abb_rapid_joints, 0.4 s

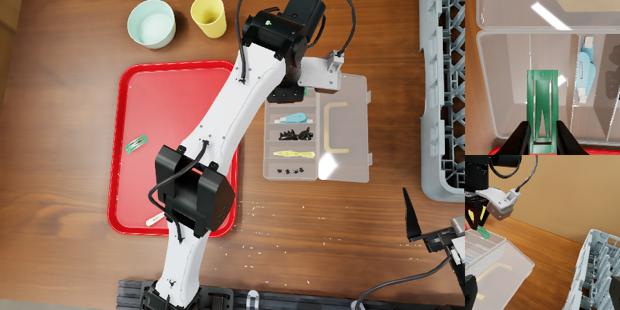R joints -2 2 2 0 -21 -13, 237 -194 206, 94 34 -2, 34 -92 22, 94. L joints -24 137 130 -78 -2 64, 439 48 108, 8 -2 -100, -100 -2 -8, 20. Camera 149 3 869, 19 19 -96, 5 -98 -18
T_ROB_R: MoveAbsJ [-2.2,2.2,1.8,0.3,-21.2,-13.4], vmax, fine, tool0;
T_ROB_R: g_MoveTo 94.0;
T_ROB_L: MoveAbsJ [-23.9,137.2,129.8,-77.7,-1.8,64.4], vmax, fine, tool0;
T_ROB_L: g_MoveTo 20.1;

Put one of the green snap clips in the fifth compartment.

T_ROB_L: MoveAbsJ [-24.2,136.6,131.8,-78.8,-0.6,64.3], vmax, fine, tool0;
T_ROB_L: g_MoveTo 16.9;
